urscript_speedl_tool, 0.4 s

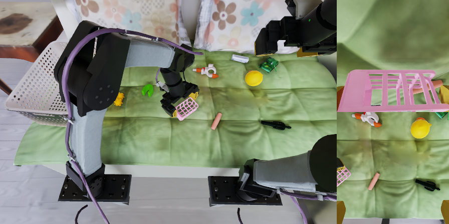R 284 260 356, 1 89 45, 100 0 -2, 93. L 59 525 377, 31 94 -11, 74 -17 65, 89. Camera 570, 0 83 55, 100 0 0

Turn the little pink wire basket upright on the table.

speedl(in_tool([0.000, 0.000, 0.000, 0.00, 0.00, 0.00]), a=5) # right
rq_move(0) # right
speedl(in_tool([0.002, 0.003, 0.002, -0.01, 0.00, 0.00]), a=5) # left
rq_move(123) # left
